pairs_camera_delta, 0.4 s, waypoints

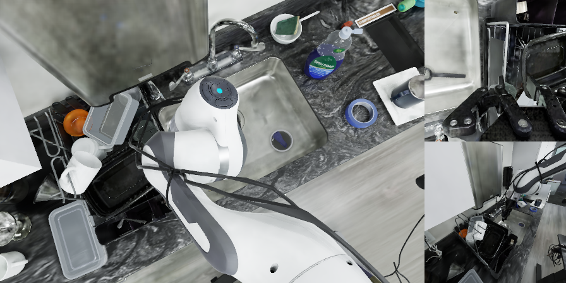R -112 25 758, -36 31 88, -82 34 -46, 41. Camera 975, 0 -23 -97

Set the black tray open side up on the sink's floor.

position x=-48 y=+2 z=+8 rotation rx=+4.6 ry=+0.7 rz=-11.2 grip=+1
